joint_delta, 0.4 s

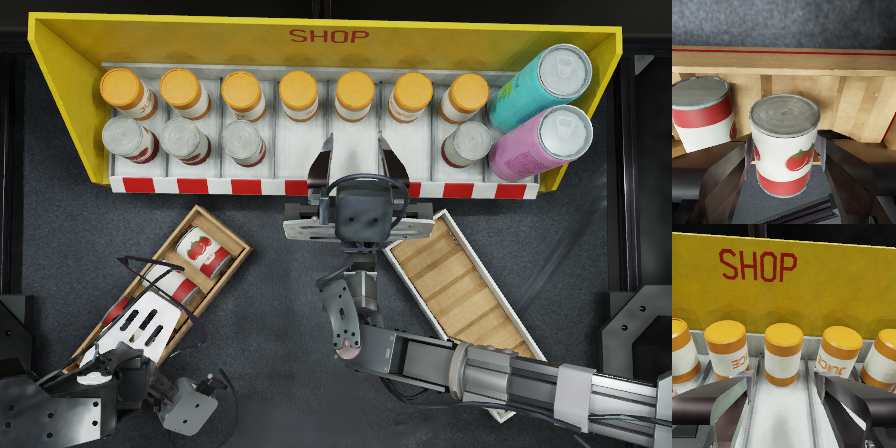R joints -7 28 8 -80 76 121, 266 -38 153, 96 -2 -30, 0 -100 6, 48. L joints 3 0 42 12 61 31, 55 234 54, 16 23 -96, -80 61 1, 40. Camera 149 -2 708, 5 -3 -100, 0 -100 3

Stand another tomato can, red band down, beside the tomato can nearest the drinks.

R565318584774531134499 L481453361568639353488
